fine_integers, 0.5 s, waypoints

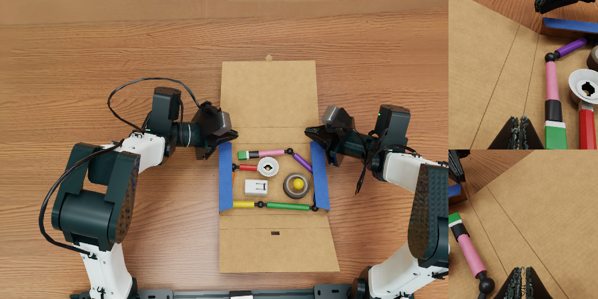R 371 -171 73, 47 79 -39, 86 -51 1, 0. L 372 11 69, 12 -91 -39, -99 -14 2, 0. Camera 20 33 895, 36 0 -93, -3 -100 -1
37103,-17069,7347,-19457,-11179,-13001,0,37174,1109,6851,16275,-13929,10572,0

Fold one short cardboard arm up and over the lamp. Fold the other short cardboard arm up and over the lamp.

32967,-22671,7345,-19439,-11298,-12868,0,32622,6440,6921,16378,-14245,10588,32
